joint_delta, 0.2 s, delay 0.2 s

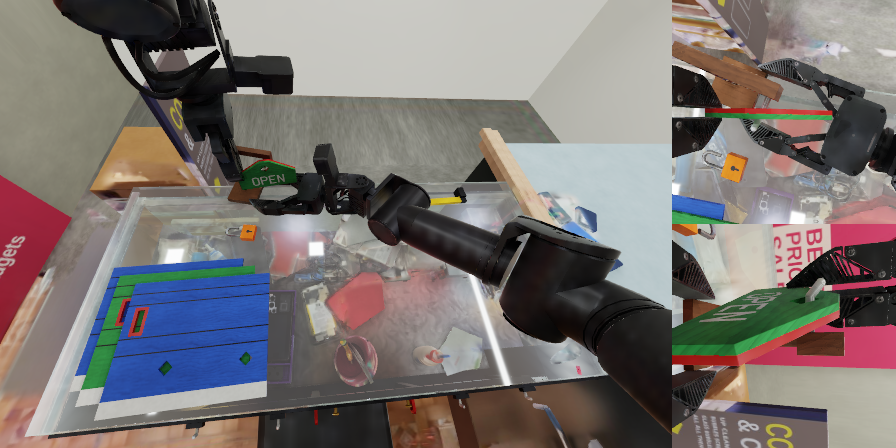R joints -53 -14 78 -52 -49 -16 34, 530 152 188, 23 95 -20, 97 -23 0, 64. L joints 50 158 41 -93 73 45 -42, 498 172 283, 0 0 -100, -99 -16 0, 8. Camera 164 26 656, 50 -10 -86, -8 -99 7

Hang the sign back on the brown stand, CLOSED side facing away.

R499497501493501505496516 L500500500498501501502515
